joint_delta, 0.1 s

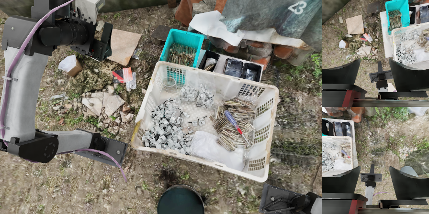R joints -11 85 111 -87 -6 -9, 276 -410 635, 49 1 -87, 0 -100 -1, 87. L joints 0 82 98 -75 6 11, 298 360 605, 52 -10 -85, -21 -98 -2, 87. Camera 53 6 1196, 18 19 -97, 27 -95 -13

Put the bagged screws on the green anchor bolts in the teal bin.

L457512473546522520499
